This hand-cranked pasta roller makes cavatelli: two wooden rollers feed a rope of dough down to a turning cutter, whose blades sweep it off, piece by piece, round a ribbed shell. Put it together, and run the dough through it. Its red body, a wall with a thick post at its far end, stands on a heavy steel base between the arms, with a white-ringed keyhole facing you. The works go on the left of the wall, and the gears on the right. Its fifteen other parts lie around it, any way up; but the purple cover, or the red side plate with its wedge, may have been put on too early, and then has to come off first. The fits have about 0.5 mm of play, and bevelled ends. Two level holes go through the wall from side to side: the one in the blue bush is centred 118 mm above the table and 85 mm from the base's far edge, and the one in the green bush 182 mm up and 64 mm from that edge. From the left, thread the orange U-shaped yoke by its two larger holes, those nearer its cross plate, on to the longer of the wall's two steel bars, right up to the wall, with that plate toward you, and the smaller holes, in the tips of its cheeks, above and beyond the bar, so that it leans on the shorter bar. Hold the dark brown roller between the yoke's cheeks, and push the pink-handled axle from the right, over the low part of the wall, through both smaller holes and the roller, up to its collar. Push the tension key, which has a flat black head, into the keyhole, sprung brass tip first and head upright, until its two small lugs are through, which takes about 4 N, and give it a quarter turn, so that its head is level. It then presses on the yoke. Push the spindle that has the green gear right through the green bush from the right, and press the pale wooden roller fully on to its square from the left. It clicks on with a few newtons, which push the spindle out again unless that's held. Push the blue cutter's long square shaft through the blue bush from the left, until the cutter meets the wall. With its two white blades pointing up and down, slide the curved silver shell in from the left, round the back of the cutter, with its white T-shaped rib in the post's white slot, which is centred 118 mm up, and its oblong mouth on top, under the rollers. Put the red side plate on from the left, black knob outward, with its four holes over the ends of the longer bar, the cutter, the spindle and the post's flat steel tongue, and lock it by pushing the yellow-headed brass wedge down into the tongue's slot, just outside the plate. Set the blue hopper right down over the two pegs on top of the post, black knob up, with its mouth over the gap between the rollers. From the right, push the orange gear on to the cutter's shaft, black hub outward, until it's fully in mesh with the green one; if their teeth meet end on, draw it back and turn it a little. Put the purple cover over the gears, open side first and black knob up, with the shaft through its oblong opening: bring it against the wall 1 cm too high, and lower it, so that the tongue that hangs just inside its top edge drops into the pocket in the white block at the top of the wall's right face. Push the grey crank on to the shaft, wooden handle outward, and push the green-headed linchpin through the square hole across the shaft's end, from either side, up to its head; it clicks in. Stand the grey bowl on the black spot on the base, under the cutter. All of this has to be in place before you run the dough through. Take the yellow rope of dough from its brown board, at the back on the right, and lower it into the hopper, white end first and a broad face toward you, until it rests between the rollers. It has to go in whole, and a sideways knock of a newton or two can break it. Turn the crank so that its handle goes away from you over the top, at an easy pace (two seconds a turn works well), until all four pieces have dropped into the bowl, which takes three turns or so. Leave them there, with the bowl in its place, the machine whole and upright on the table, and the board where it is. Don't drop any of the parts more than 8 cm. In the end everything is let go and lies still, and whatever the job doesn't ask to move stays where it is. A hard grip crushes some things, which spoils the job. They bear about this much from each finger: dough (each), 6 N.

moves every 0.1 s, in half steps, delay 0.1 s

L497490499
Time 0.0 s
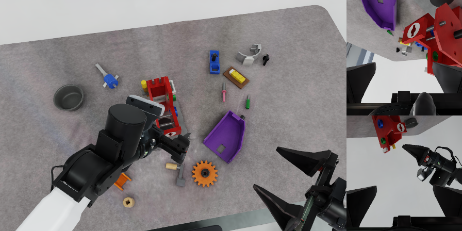C568 R539607271424524560435473429092 L498632297552566554419518556092

L495482498
L489460494
L483444490
L467436488500498500500
L453436487500496500500
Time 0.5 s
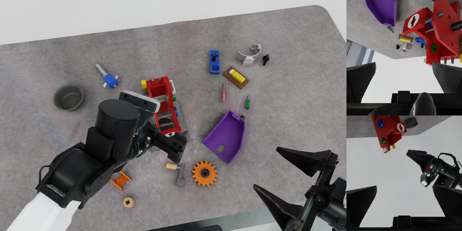C568 R539607271424524560435473429092 L496624296552565555419519555092

L439450493498492501500
L434464497497490499500
L446478501497492499500
L446490505499492498500
L435496510501488497500
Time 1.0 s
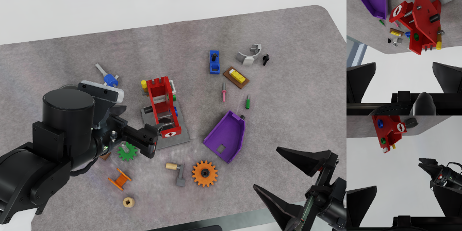C568 R539607271424524560435473429092 L482614296548565559415520548092

L427500513501486497500
L429502512501486497500
L429504512503486497500
L427504511503486497500
L452500509504490498500
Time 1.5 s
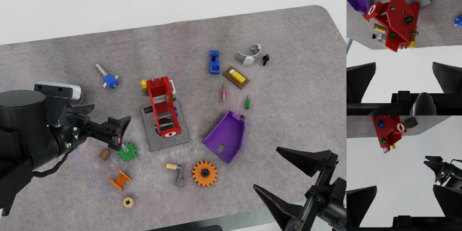C568 R539607271424524560435473429092 L464615298541564565409522536092

L452502505504490498500
L440504501503488497500
L425504503503484497500
L451500503504490498500
L452502498504490498500
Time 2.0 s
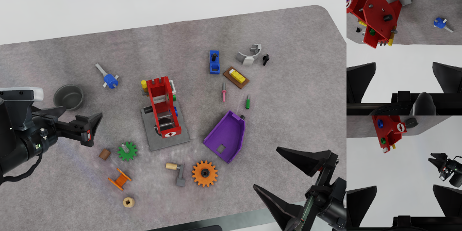C568 R539607271424524560435473429092 L449616299534563570406523525092

L439504495504488498500
L425504492504484498500
L453502496504490498500
L453502491504490498500
L443506487504488498500
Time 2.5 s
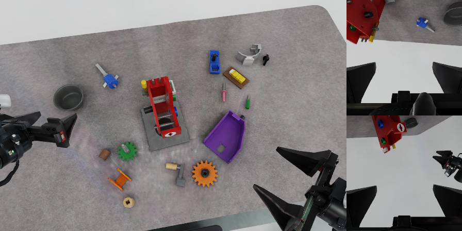C568 R539607271424524560435473429092 L434618298526561575404524514092

L428506482504484498500
L452502489504490498500
L453502487504490498500
L444506480506488500500
L431508475506482500500
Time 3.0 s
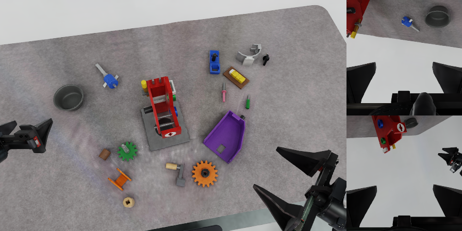C568 R539607271424524560435473429092 L421620294518560578403525503092

L456502482504490500500
L457502479504490500500
L447506472506486500500
L436508466504482500500
L458502478504488500500
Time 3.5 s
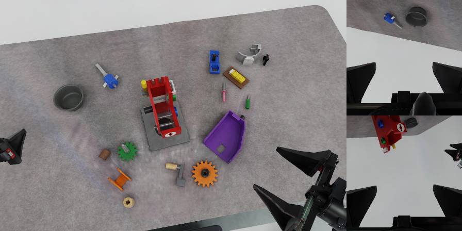C568 R539607271424524560435473429092 L407622287507558581404526490092

L461504473504490500500
L456506466506488500500
L454504467504486500500
L470500480504492500500
L477502481505494502500
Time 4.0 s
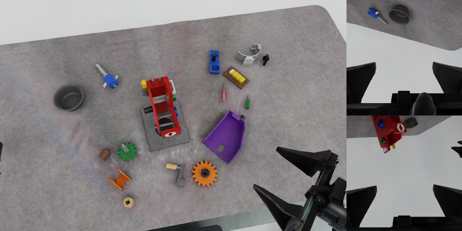C568 R539607271424524560435473429092 L395624280497556583406527478092

L480502482505494502500
L480500484503494501500
L484498487503496501500
L488500488503496501500
L492500492
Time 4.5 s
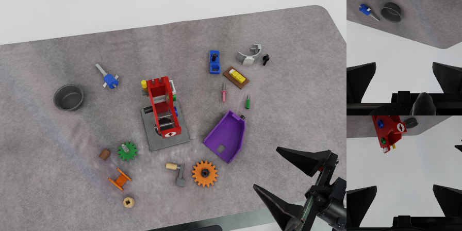C568 R539607271424524560435473429092 L391625276492554584407527474092

L492498492
L492498490503498501500
L492500490
L493498494
hold
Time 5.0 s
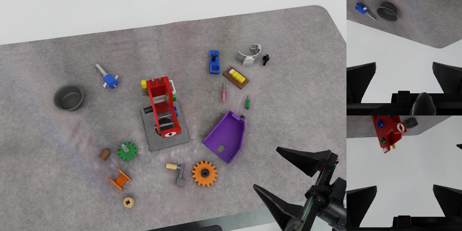C568 R539607271424524560435473429092 L389625274490554584408527471092

hold
hold
hold
R496502506494498502500 L515498505501502497500
R491502510491498504500 L529500507500506494500
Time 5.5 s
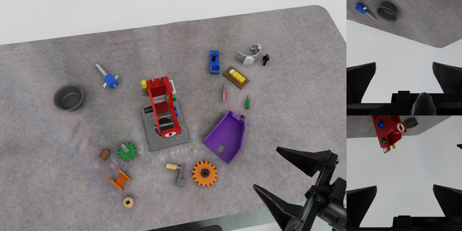C568 R539608271423525559436473428092 L389625274490553584408527472092

R482502520483496505500 L553502513497510488500
R478498526477496507500 L570504517494514481500
R480498526480496508500 L562504513495512483500
R478496524480496508486 L561502516496514484488
R475492530477496507486 L569502519495516483488
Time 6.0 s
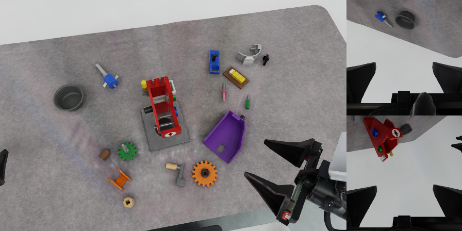C568 R535609276421531552439459432089 L402626277504556583408535481089

R479494528479498507492 L561502516496514484494
R477496529479498507481 L559502517494514485483
R473494535475498508482 L567502520494516485483
R477494529479498507490 L554502516495514487491
R476496532478498505480 L554502516495514487482
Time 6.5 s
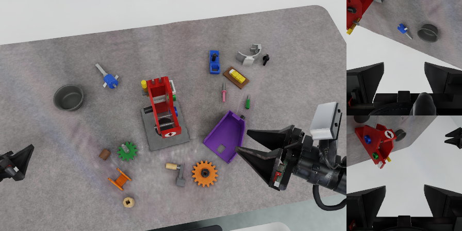C568 R529609285418537543443442442061 L418627282523558578411546493064

R472496537476498506482 L564502519494516485483
R474494532481498506491 L559502517495514487492
R473502535476500506481 L558500515493512488483
R469498539474500504481 L566498518493514488483
R470500538478500505490 L561500516493514488491
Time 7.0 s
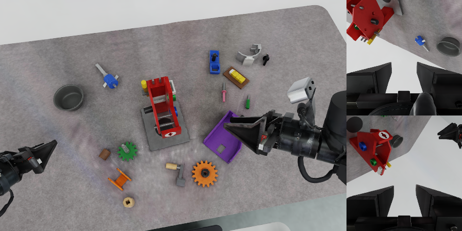C568 R523609293416541536446431452031 L431628285538559572415553501036

R469506539476500504482 L561502516491514489482
R464506543474500504483 L570500517491516489483
R463508541476500504492 L569500515491514489492
R460512540474500504491 L568500513488514488491
R457514542473500503491 L571500514486514488491
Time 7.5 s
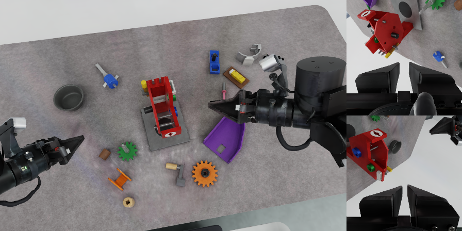C568 R515611303415545528448421466004 L447629289552560561421561507012

R457518542473500503500 L571500509486514488500
R454524541471500503500 L570504508485512489496
R450526540470500501500 L574502506485512489500
R447530539470500501500 L574502506483514490500
R447532533472502501500 L574502506481512491500
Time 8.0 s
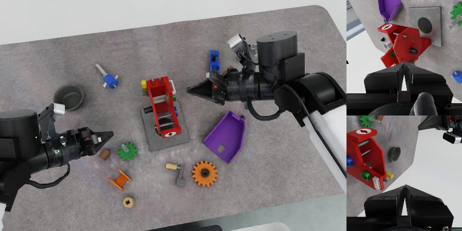C568 R504616313414548517450415485000 L465630292564561547428568509000

R447534529472502501500 L575504504480512493500
R448532526474500500500 L574506502480510493500
R470522517483500501500 L543504499487506495500
R482516510489500500500 L536502498488504496500
R486510508491502499500 L539502499488504496500
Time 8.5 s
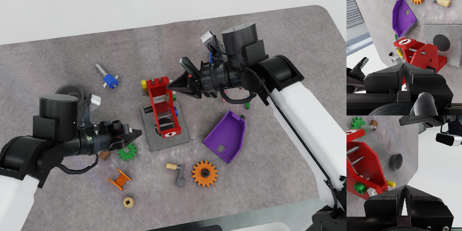C568 R493622318414550508450413500000 L480631293571563533432573507000

R483514507493500499500 L542504498486504497500
R487516505493500499500 L534504499488504498500
R490512506 L528502499491502499500
R492510506 L521502498491502499500
R493508503 L516502498493502499500
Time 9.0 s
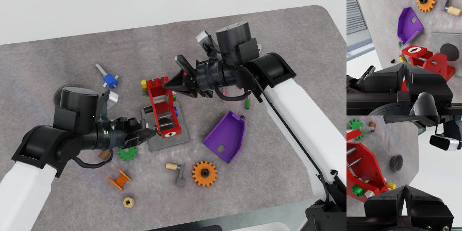C568 R491623319414550507450413504000 L488632293573564525434575504000

R495506504 L514504498493502499500
R496506506 L517502499494502500500
R496506506 L517502499494502500500
R496506506 L516504498494500500500
R497504503 L510504498
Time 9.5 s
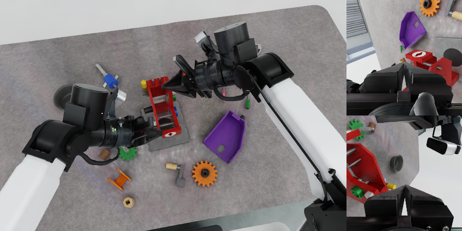C568 R491624319414550506450414504000 L492632293574564521434575501000

L504502498
hold
hold
hold
hold
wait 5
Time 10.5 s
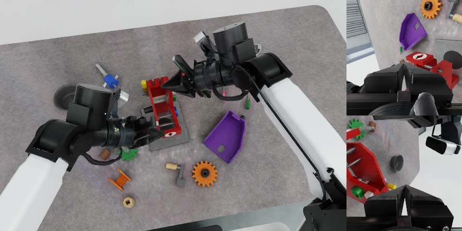C568 R490624320414550506450414504000 L492632292574565520434575500000

hold
R502504504 L502506504
R502510506 L502512506
R507520512 L507524512
R509526516 L509532516
R507520512 L505524513
R506516508 L504518509
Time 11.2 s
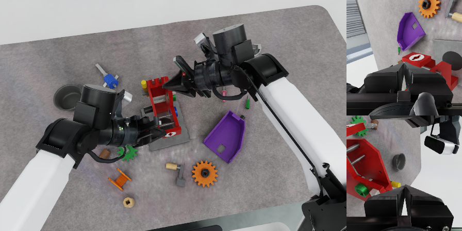C568 R491628322414551507450414505000 L494637294573565520434575500000

R506514508 L504518509
R504518509 L504520509
R504514505 L502514506
R504510505 L502510506
R504510505 L502512506
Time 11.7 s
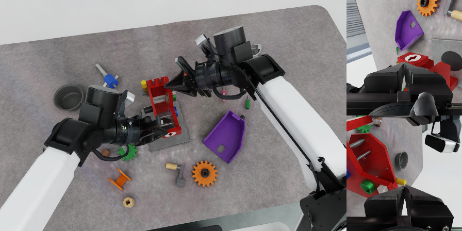C568 R492631324414551507450414505000 L494640296574565520434575500000

R502510506 L502510506
R502510506 L502508504
R502510504 L502508504
R503506503 L501506502
R503506501 L501504502
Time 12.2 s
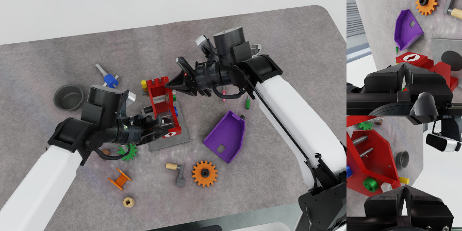C568 R492633325414551507450414505000 L495641297574565520434575500000

R502504499
hold
hold
hold
hold
R501502502 L500504500
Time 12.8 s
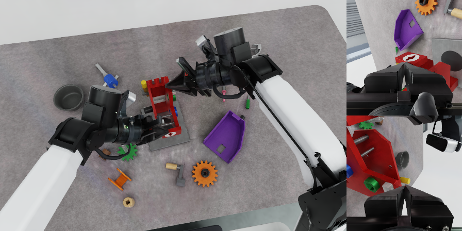C568 R492633326414550506450414504000 L495642297574565520434575500000

L500504500
R502506504 L501508502
R502506506 L502508504
R503508507 L502510506
R503510507 L502510506
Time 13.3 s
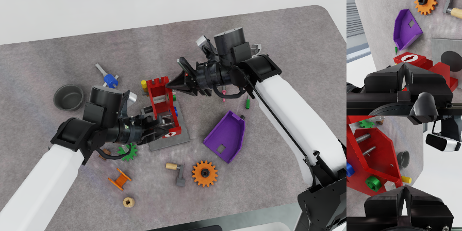C568 R493634326414550506450413504000 L495643297574564520434575500000

R502508506 L500510504
R502510506 L499512503
R502510506 L498512501
R502508504 L497510499
R502508504 L497510499
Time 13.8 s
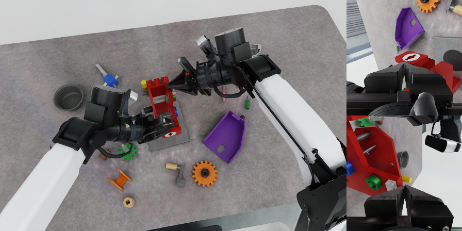C568 R493635327413549505451413503000 L496643298575563521435576502000

R502508504 L497510499
R502508504 L497510499
R503508503 L497510499
R503506503 L497510499
R501506502 L497508499
R501506502 L497508499
R503506503 L497508499
R503506503 L497508499
R503506501 L497506499
R503506501 L497506499
R503506501 L497506499
R501506502 L498506501
R503506501 L498506501
R503504501 L497506499
R501504502 L497506499
R501504502 L498506501
R502504504 L498506501
R501504502 L497506499
L497506499
R501504502 L498506501
R501506502 L498506501
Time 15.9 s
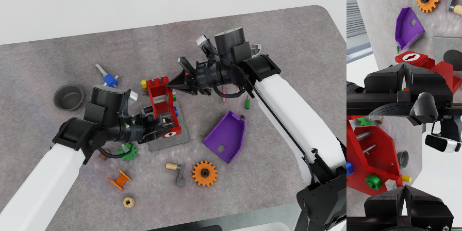C568 R493635327413549506451413503000 L496643298575563521435576502000

R501508502 L497506499
R502510504 L497506499
R502512504 L498506501
R503512501 L498506501
R503510501 L497506499
R503510501 L497506499
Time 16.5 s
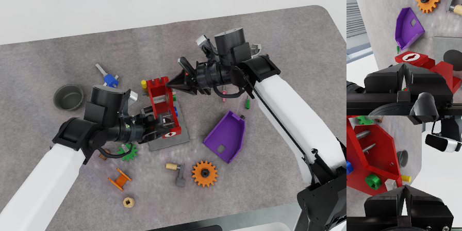C568 R493635327413548506452412502000 L496643298575563521435576502000

R503512501 L498506501
R503510501 L498506501
R503510501 L497506499
R503510501 L497506499
R503510501 L498506501
R503512501 L498506501
R503512501 L497506499
R503510501 L497506499
R503510501 L498506501
R503510501 L498506501
R508502499 L493496499
R513494499 L488486498
R523476499 L479468496
R533456497 L471446493
R527452493497496503500 L478440494
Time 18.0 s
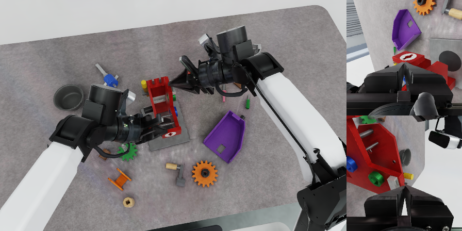C568 R496635328416553508447415505000 L493642298572567519432573497000

R508444484498490512500 L493438494507504491500
R491448478502486516500 L501450497509506490500
R485454480503488518500 L506458500509506490500
R484456483503488518500 L509462501511506489500
R484454483503488518500 L511462500511506489500
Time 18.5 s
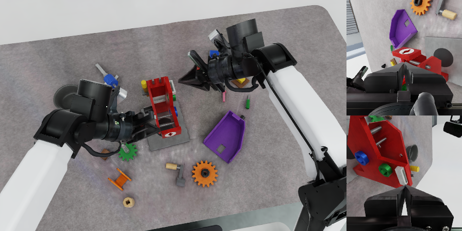C568 R501634329419557509443418509000 L489639297570569519430572496000

R482454484504488520500 L511464500511506489500
R482456484503488518500 L511464500509506490500
R486462486504490516500 L509470501507504491500
R491472489503492512500 L504482500504502494500
R494484492501494508500 L503490501
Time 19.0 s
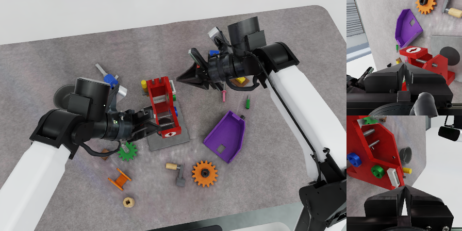C568 R499629328415552507448415506000 L490635297573566520433574499000

R496494495 L501496502
hold
hold
hold
R513496499504502498500 L496500506506502498500
R525494498509504496500 L494502511510504498500
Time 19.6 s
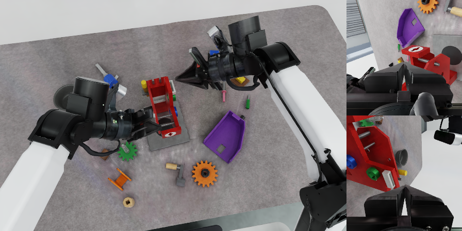C568 R499628327414550506450414505000 L490634297574564520434575501000

R547490493518506492500 L488506522521510498500
R566488492527508487500 L485508528527514497500
R548492495521506489500 L489510520521510498500
R548494491521504489500 L488508518522512500514
R559498480522504486500 L485506521525514498506
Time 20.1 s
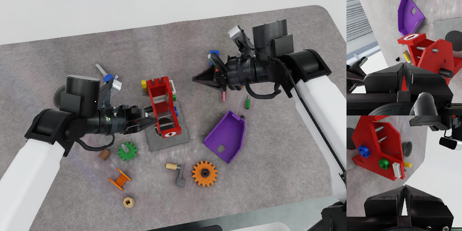C568 R510625325417553517445417495000 L487635302577559525436575516002

R556494483522506486500 L483506522525512498500
R556494479524506486500 L484506520526514500500
R560502473526504485500 L482504520528516499506
R554500478524504486500 L484506518523512499507
R553500476526504485500 L484506518526514500510
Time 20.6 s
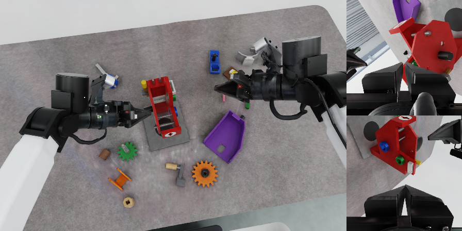C568 R524624319424557530437424483000 L483635307580553529440571537005

R558506467527504482500 L484504518530516500507
R549504473522504484500 L485504515526512500500
R548504474523504482500 L485502515526514500508
R555512466526504479500 L484502518530516500508
R546508475521502483500 L486502512524512501500
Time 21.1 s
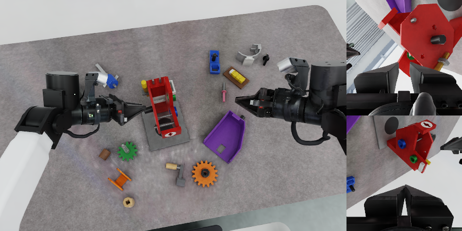C568 R536625311432560542428437472000 L478635311583546532445560557019

R544508475523502482500 L485498515528514499508
R553514467526502479500 L484500518532518500507
R538506478519502483500 L486502514524512501500
R534506482519502483500 L489500515526514500506
R540512477521504478500 L488498518532518500506
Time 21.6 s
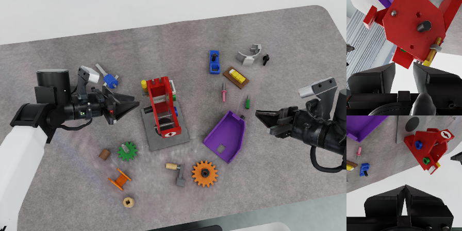C568 R547627304440560554420452464000 L474636315586539533451546574029

R532506483517504484500 L488502514522512500500
R520502492512502488500 L489502515524512501500
R517504493509500490500 L489500520532518500500
R513502495506500493500 L485506526536518498500
R506502500 L486508523534516499500
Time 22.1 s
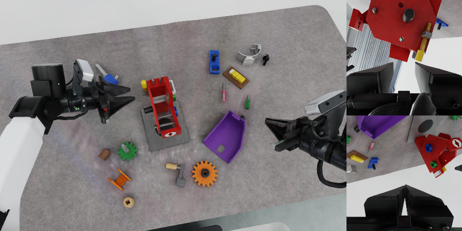C568 R552628300447559561415465460000 L470636321590530531461525589033

R502502499 L494504516525514498500
L496504512521512498500
L498506510516510498500
L496508512514508498500
L496508512514508498500
